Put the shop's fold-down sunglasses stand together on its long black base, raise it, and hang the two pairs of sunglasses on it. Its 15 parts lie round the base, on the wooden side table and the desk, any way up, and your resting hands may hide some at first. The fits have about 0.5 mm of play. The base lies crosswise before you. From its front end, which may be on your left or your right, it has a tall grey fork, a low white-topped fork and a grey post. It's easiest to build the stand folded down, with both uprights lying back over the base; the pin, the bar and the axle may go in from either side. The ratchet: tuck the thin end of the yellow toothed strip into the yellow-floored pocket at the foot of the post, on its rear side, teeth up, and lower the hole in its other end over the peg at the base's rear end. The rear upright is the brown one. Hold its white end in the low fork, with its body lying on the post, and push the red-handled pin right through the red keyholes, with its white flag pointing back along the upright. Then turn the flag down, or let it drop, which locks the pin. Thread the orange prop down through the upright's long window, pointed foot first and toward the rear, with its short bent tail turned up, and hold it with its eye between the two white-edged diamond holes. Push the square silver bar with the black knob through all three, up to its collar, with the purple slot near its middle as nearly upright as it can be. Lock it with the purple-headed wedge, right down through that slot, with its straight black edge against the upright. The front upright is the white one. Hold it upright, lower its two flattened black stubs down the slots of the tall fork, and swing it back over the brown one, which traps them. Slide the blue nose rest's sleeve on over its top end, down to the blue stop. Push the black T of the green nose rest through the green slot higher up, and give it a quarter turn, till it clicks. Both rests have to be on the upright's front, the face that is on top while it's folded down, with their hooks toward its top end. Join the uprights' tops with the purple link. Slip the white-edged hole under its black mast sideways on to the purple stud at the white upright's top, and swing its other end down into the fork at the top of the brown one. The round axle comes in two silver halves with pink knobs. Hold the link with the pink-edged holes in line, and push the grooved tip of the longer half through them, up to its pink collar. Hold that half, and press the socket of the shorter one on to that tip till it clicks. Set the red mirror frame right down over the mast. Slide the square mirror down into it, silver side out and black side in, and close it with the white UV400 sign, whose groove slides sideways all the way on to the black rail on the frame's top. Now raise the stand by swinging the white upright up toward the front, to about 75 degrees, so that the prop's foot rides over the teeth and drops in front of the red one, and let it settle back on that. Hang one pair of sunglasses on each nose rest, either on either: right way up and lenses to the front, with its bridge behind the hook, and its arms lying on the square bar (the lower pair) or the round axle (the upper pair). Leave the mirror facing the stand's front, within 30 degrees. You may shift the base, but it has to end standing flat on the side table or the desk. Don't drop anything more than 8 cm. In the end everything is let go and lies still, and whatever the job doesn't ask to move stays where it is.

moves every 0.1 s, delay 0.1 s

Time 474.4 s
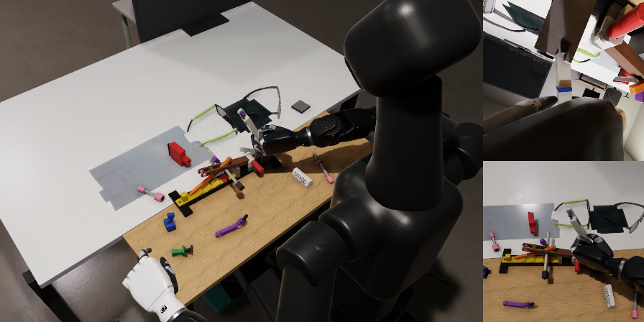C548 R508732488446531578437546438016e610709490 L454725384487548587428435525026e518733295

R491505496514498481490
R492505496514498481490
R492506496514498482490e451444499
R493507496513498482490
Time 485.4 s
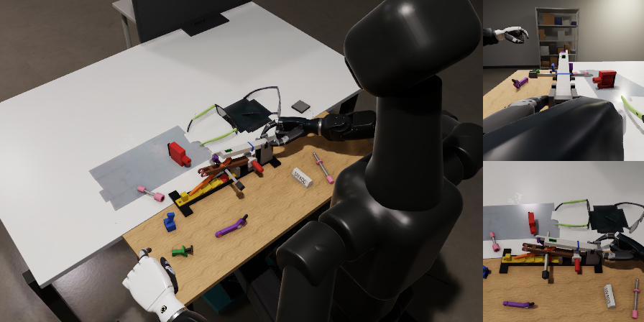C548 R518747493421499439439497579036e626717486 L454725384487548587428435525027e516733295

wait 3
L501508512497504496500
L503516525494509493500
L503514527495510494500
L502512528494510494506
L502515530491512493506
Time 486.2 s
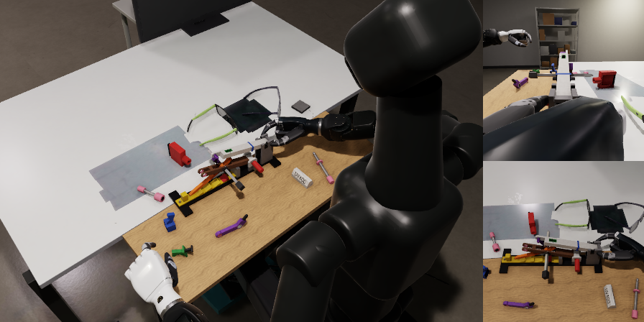C548 R518747493421499439439497579036e626717486 L455732392501556583425445538027e508733298

L501513531490514494506
L500511528489513494506
L497510523488512495507
L496509519487512496506e460489520
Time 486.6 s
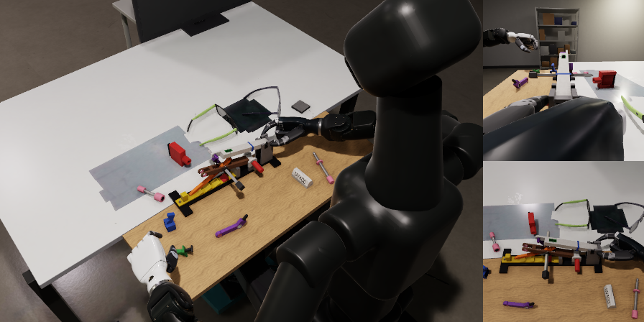C548 R518747493421499439439497579036e626717486 L457739403524568569430463561031e492729304

L492507513486510496507e462486519
L489505511486509496507
L485504506485508497508
L482503502484506497506
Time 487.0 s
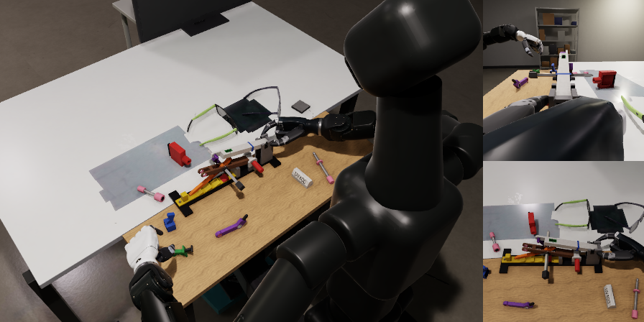C548 R518747493421499439439497579036e626717486 L454744405537579549436483575037e479722310

L477501498483504498509
L473501497483504498508
L474506510486505499507
L477511523489506500506
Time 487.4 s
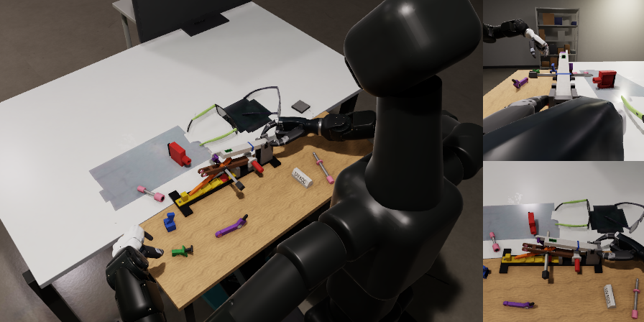C548 R518747493421499439439497579036e626717486 L445749405544586528440505580043e468716318

L486507522494505501505
L497503528501505502500
L508507533503506501500
L512510534503507499500
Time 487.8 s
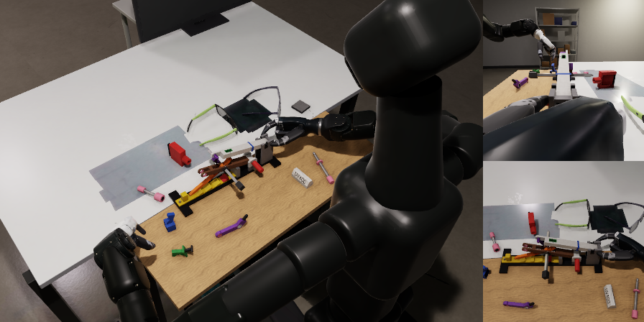C548 R518747493421499439439497579036e626717486 L444752415544587523446506584044e463716328

L508505525502505500500
L507503521502503500500e502512519
L508503519502503500500e503512517
L511504518502504499500
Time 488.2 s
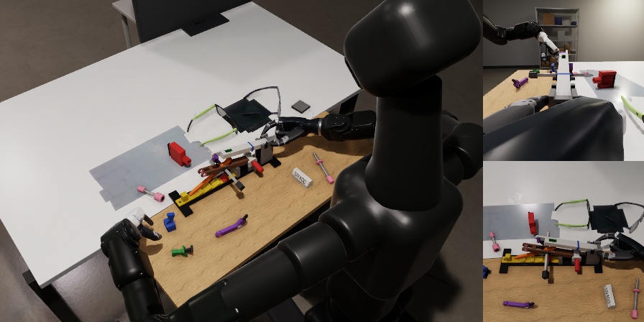C548 R518747493421499439439497579036e626717486 L447754421545587522449504586044e463719335

L508502515502503500500
L506503512501503500500
L506503510
L505502509501502500500
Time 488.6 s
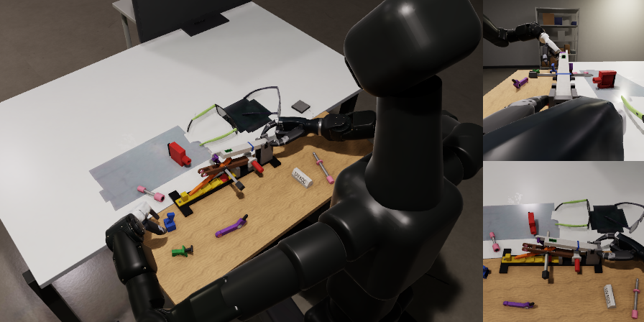C548 R518747493421499439439497579036e626717486 L449754425545586522453502588044e463722338

L505502509
L504502509501502500500
L504502509
L503501506
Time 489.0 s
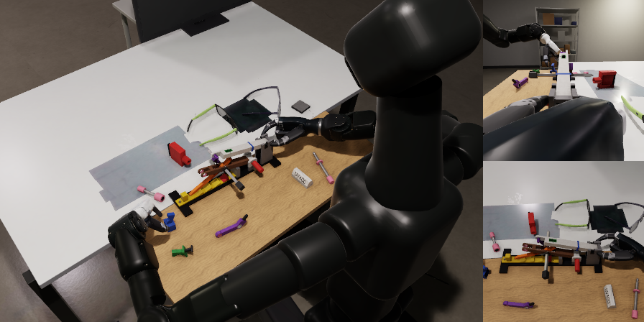C548 R518747493421499439439497579036e626717486 L450755428546586522454502589044e463723340

L502501503
L501501502
hold
hold
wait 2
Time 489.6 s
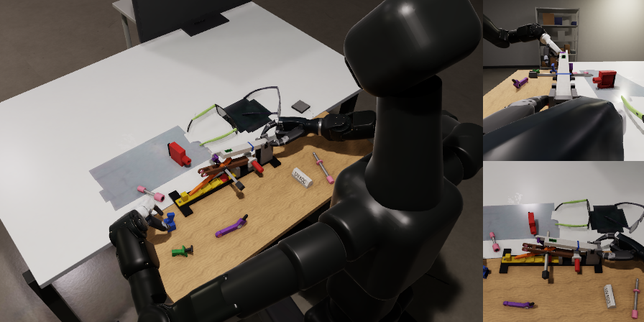C548 R518747493421499439439497579036e626717486 L450755428546586522455502589044e464723341

hold
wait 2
L502505501
L503510501
L505512501
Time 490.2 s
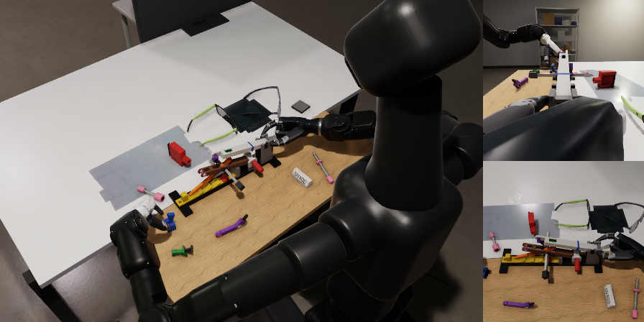C548 R518747493421499439439497579036e626717486 L451757429545586523454501589044e464724342

L504509500
L503508500
L503507500
L504508500
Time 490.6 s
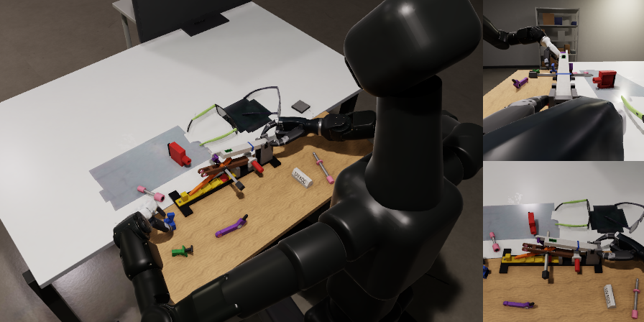C548 R518747493421499439439497579036e626717486 L452759430545586523454501589044e465725342

L504509500
L503508500
L502505500
L501502500
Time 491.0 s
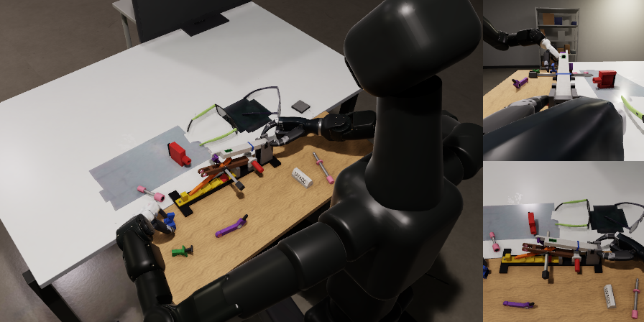C548 R518747493421499439439497579036e626717486 L453762430546586522454501589044e466726342

hold
hold
hold
L501500499500500500460
L500500500500500500460
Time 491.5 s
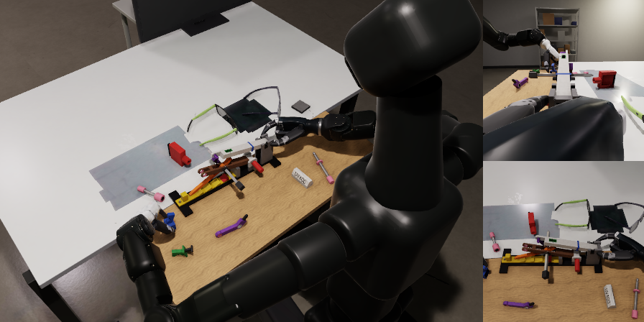C548 R518747493421499439439497579036e626717486 L453762430546586522455501589029e466726342

L500500500500499500477
L500500500500500500477
L500500499500500500477
hold
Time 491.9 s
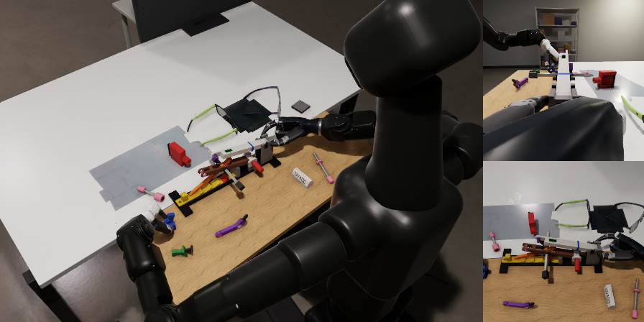C548 R518747493421499439439497579036e626717486 L453762430546586523454501589029e465726342

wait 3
L499479499500500502490
L498459499499501504490
L493469497498504512490
L489486497498506519490
L492500494496507519490
